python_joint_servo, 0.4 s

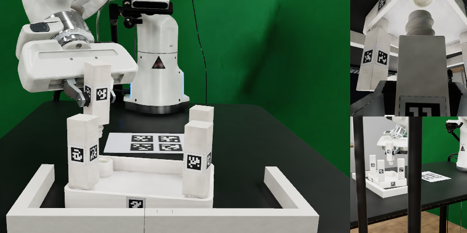R joints -27 14 2 -141 104 138 -107, 477 -143 139, 66 41 -63, -52 86 1, 31. Camera 1151 -107 276, -96 14 -24, 13 99 3
arm.servo_j([-0.472, 0.236, 0.033, -2.469, 1.808, 2.406, -1.872])
arm.gripper.move(0.031)

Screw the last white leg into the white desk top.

arm.servo_j([-0.492, 0.303, 0.034, -2.461, 1.899, 2.300, -1.997])
arm.gripper.move(0.021)
